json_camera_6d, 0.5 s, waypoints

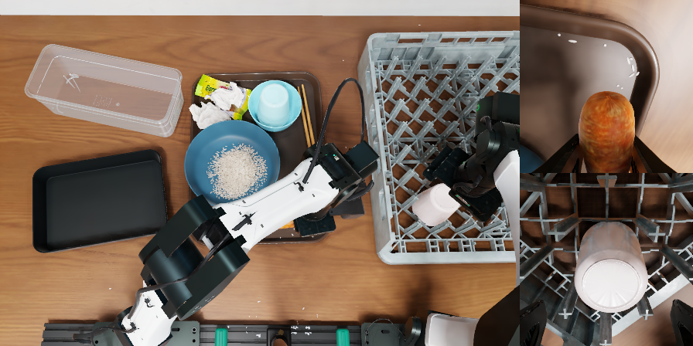R 352 35 798, 7 28 96, 72 65 -24, 79. L 87 90 853, -6 36 93, 19 92 -35, 27. Camera 907, -1 -33 -94
{"right": {"position": [0.352, 0.035, 0.798], "rotation": [0.692, -0.705, 0.158, 0.719, 0.652, -0.239], "gripper": 0.079}, "left": {"position": [0.087, 0.090, 0.853], "rotation": [0.981, -0.152, 0.120, 0.185, 0.919, -0.347], "gripper": 0.027}}

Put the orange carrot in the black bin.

{"right": {"position": [0.304, -0.013, 0.771], "rotation": [0.694, -0.704, 0.152, 0.717, 0.656, -0.237], "gripper": 0.079}, "left": {"position": [-0.052, 0.053, 0.824], "rotation": [0.774, -0.592, 0.225, 0.634, 0.728, -0.262], "gripper": 0.000}}
